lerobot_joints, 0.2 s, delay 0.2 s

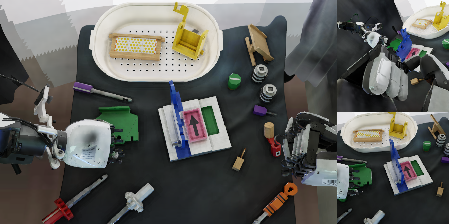R joints -59 -39 65 -57 84 -113, 405 -181 187, 79 41 -46, 43 -90 -7, 1, tips 17 87 76, 17 61 79, 20 76 14, 36 76 4, 53 77 -6. L joints 49 -51 69 76 -53 37, 372 218 21, -25 -4 -97, 12 -99 1, 37, tips 43 -101 62, 39 -39 65, 22 -65 6, 36 -66 -10, 51 -64 -22. Camera 148 15 843, 36 5 -93, 8 -100 -2
{"right_j1.pos": -59.3, "right_j2.pos": -39.2, "right_j3.pos": 65.3, "right_j4.pos": -57.5, "right_j5.pos": 84.2, "right_j6.pos": -113.2, "right_grip.pos": 1, "right_thumb_x.pos": 17.4, "right_thumb_y.pos": 86.6, "right_thumb_z.pos": 75.6, "right_index_x.pos": 16.8, "right_index_y.pos": 61.4, "right_index_z.pos": 79.0, "right_middle_x.pos": 20.0, "right_middle_y.pos": 76.1, "right_middle_z.pos": 13.7, "right_ring_x.pos": 35.9, "right_ring_y.pos": 76.3, "right_ring_z.pos": 4.1, "right_little_x.pos": 52.8, "right_little_y.pos": 76.7, "right_little_z.pos": -5.9, "left_j1.pos": 49.2, "left_j2.pos": -51.0, "left_j3.pos": 68.8, "left_j4.pos": 76.4, "left_j5.pos": -53.4, "left_j6.pos": 36.7, "left_grip.pos": 39, "left_thumb_x.pos": 42.9, "left_thumb_y.pos": -101.2, "left_thumb_z.pos": 61.9, "left_index_x.pos": 38.7, "left_index_y.pos": -39.4, "left_index_z.pos": 65.1, "left_middle_x.pos": 22.1, "left_middle_y.pos": -65.3, "left_middle_z.pos": 5.9, "left_ring_x.pos": 36.0, "left_ring_y.pos": -66.0, "left_ring_z.pos": -10.0, "left_little_x.pos": 51.0, "left_little_y.pos": -64.3, "left_little_z.pos": -22.3}

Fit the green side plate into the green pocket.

{"right_j1.pos": -59.3, "right_j2.pos": -39.2, "right_j3.pos": 65.3, "right_j4.pos": -57.5, "right_j5.pos": 84.2, "right_j6.pos": -113.2, "right_grip.pos": 0, "right_thumb_x.pos": 17.4, "right_thumb_y.pos": 86.7, "right_thumb_z.pos": 75.7, "right_index_x.pos": 16.8, "right_index_y.pos": 61.5, "right_index_z.pos": 79.0, "right_middle_x.pos": 20.0, "right_middle_y.pos": 76.1, "right_middle_z.pos": 13.7, "right_ring_x.pos": 35.9, "right_ring_y.pos": 76.3, "right_ring_z.pos": 4.1, "right_little_x.pos": 52.8, "right_little_y.pos": 76.7, "right_little_z.pos": -5.9, "left_j1.pos": 50.7, "left_j2.pos": -52.1, "left_j3.pos": 69.2, "left_j4.pos": 74.7, "left_j5.pos": -53.2, "left_j6.pos": 38.6, "left_grip.pos": 46, "left_thumb_x.pos": 42.9, "left_thumb_y.pos": -100.5, "left_thumb_z.pos": 61.7, "left_index_x.pos": 38.6, "left_index_y.pos": -39.9, "left_index_z.pos": 65.0, "left_middle_x.pos": 22.1, "left_middle_y.pos": -65.3, "left_middle_z.pos": 5.9, "left_ring_x.pos": 36.0, "left_ring_y.pos": -66.0, "left_ring_z.pos": -10.0, "left_little_x.pos": 51.0, "left_little_y.pos": -64.3, "left_little_z.pos": -22.3}
